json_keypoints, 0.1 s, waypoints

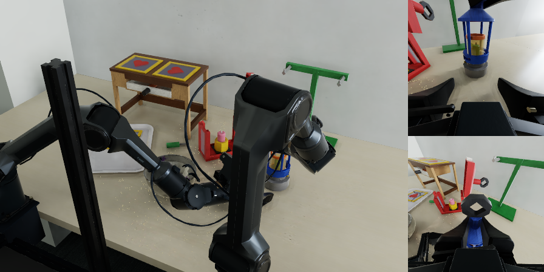R 402 -253 158, 77 50 -40, 55 -83 1, 22. L 341 -214 24, 83 -46 -32, -48 -88 -1, 95. Camera -442 -448 706, 75 37 -54, 44 -90 0
{"right": {"points": [309.9, -313.0, 206.4, 390.1, -235.3, 157.7, 413.3, -270.3, 158.1]}, "left": {"points": [240.8, -159.4, 62.3, 312.8, -264.4, 23.8, 368.4, -164.0, 25.1]}}

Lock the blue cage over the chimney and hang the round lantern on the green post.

{"right": {"points": [308.9, -311.7, 199.3, 395.3, -243.9, 149.9, 406.3, -260.6, 150.2]}, "left": {"points": [241.0, -159.1, 62.6, 313.0, -264.5, 24.2, 368.9, -163.0, 25.3]}}
